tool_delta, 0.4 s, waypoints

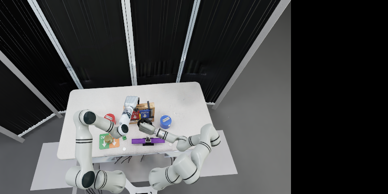R -23 1064 512, -11 60 79, -99 -11 -6, 30, tips -17 96 111, -32 121 134, -29 87 77, -41 86 60, -60 81 55. L -67 995 580, 54 84 8, 14 -19 97, 32, tips 17 93 114, 42 119 139, 36 84 80, 49 85 63, 64 81 53. Camera 1233, -1 83 55, 100 1 0

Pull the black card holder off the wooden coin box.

R497528506500493486498t500500500i500500500 L500500500500500500497t500500500i500500500
